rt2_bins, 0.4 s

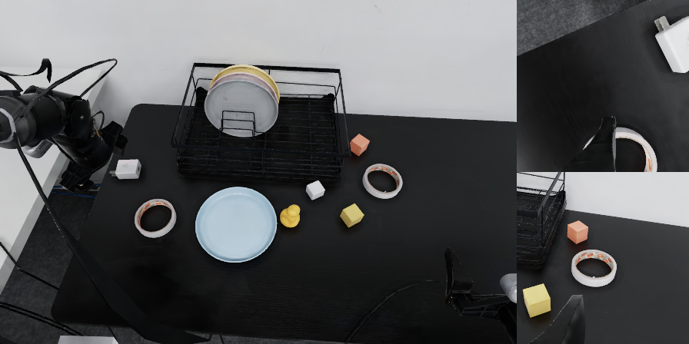R 172 -298 233, 95 -1 -30, 3 -99 14, 100. L 357 349 152, 24 15 -96, 89 -43 15, 72. Camera 12 26 671, 56 2 -83, 4 -100 0

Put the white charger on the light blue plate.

0 128 128 128 128 128 128 0 174 137 96 128 148 194 70
